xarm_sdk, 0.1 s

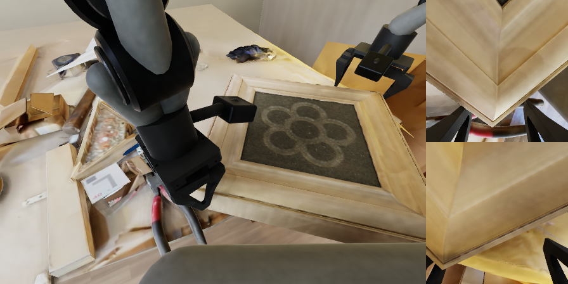R 480 -276 29, -1 9 -100, 68 73 6, 90. L 220 87 42, -10 -19 -98, -82 -54 19, 51. Base. Camera 65 60 303, 69 0 -72, -1 -100 0
right.set_servo_cartesian([480.5, -276.0, 29.5, 176.3, -4.0, 137.7])
right.set_gripper_position(850)
left.set_servo_cartesian([220.1, 86.7, 42.1, 169.0, -6.0, -55.5])
left.set_gripper_position(479)
base.move(0.0, 0.0, 0.0)

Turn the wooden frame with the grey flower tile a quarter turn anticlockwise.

right.set_servo_cartesian([488.6, -261.6, 33.6, 174.1, -4.3, 138.6])
right.set_gripper_position(846)
left.set_servo_cartesian([215.7, 81.0, 43.1, 167.7, -6.4, -55.5])
left.set_gripper_position(466)
